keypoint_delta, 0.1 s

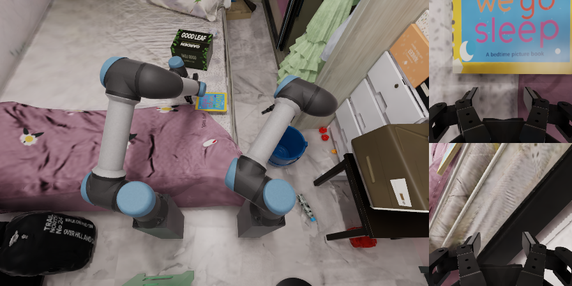R 330 1174 847, -84 49 -23, 29 76 58, 55. L -140 1092 899, 21 98 -1, -4 0 -100, 60. Camera 1557, 0 88 47, 100 0 0

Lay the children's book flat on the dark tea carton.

R438495502480414543455434494 L500500500500500496501500505
